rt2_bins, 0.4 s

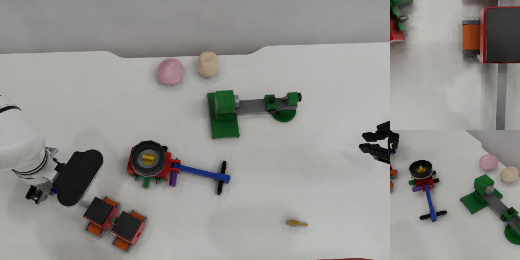R 359 -273 191, 30 59 -75, 89 -45 0, 16. L 357 313 40, 9 16 -98, -87 50 0, 14. Camera 95 37 796, 45 -2 -90, -5 -100 0

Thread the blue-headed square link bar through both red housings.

0 128 128 128 128 128 128 188 125 123 128 128 128 129 202
